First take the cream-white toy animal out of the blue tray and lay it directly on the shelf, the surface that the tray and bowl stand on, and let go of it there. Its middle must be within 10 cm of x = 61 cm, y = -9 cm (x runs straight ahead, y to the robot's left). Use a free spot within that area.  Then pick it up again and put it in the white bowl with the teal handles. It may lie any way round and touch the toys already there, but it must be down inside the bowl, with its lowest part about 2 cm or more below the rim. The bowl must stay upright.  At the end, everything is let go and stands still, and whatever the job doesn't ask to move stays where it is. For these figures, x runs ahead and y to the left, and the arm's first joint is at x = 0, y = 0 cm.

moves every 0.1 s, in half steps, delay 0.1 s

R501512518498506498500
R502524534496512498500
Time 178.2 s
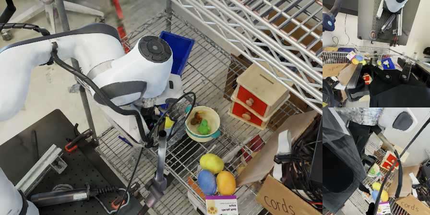C559 R481763394484598508424482563088e384675341

R506540560492520497500
R509550578490526497500
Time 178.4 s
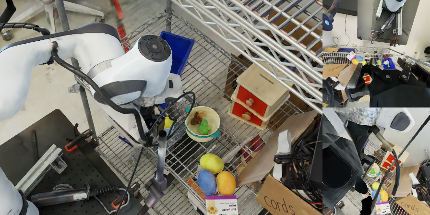C559 R481765397485599507426484566088e385674342

R510554584490526497500
R512558585490528497500
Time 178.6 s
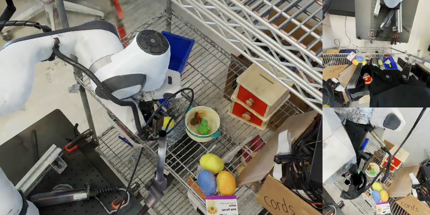C559 R481769403486599504430487570088e387674345

R514558587492530495500
R514556587492532495500
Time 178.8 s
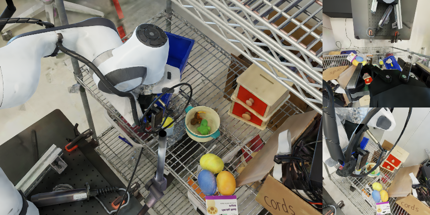C559 R481773408487599502435490575088e390674348

R513540569494526496500
R513538569494526496500
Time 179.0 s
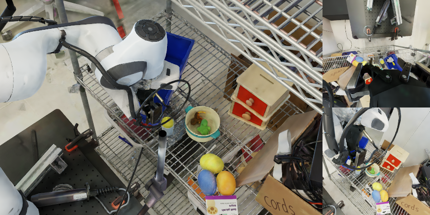C559 R481778414488599500440493579088e393674351

R517536575494526496500
R520542585492530495500
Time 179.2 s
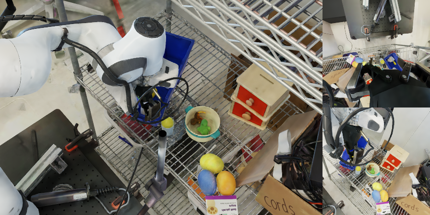C559 R482781418489599499444494583088e395674354

R519534571494524496500
R521538575492524497500
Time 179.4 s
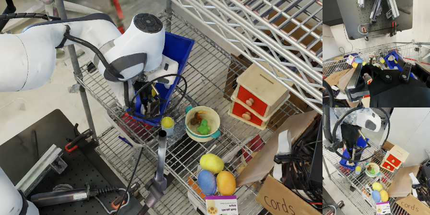C559 R481784423490599498449496586088e398675357

R523542577490526495500
R526546584490528495500
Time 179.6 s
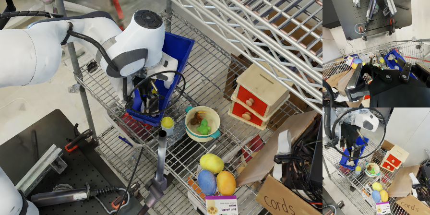C559 R482787428490599497454498589088e401675361

R523536569490522495500
R525540571490522495500
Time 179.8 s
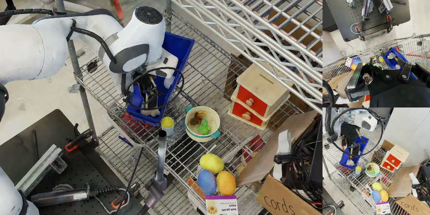C559 R482790434490599496460500592088e404676365

R527542572487524493500
R529546580487528491500
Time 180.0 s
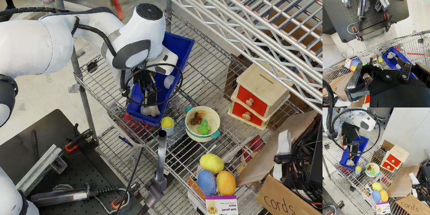C559 R482793438490599494465502594088e407678369

R527538568489522493500
R525542573489524493500
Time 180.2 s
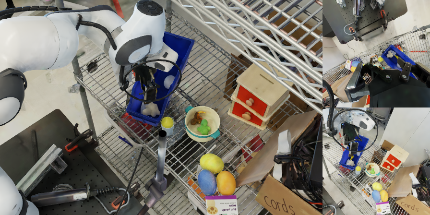C559 R483797443491599492471505596088e410680373

R527544574487526493500
R529550580487528491500
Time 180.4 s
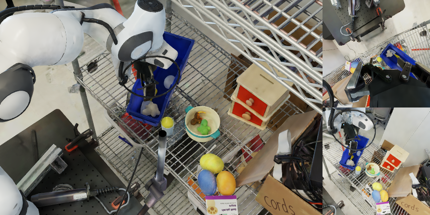C559 R483800447491599491476507597088e413682377

R526540566487522493500
R524548567487524493500
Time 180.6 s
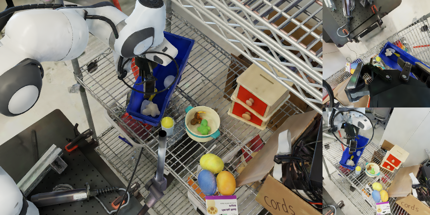C559 R484803451492599489481509598088e415684380

R526552566486528493500
R527554568484532493500
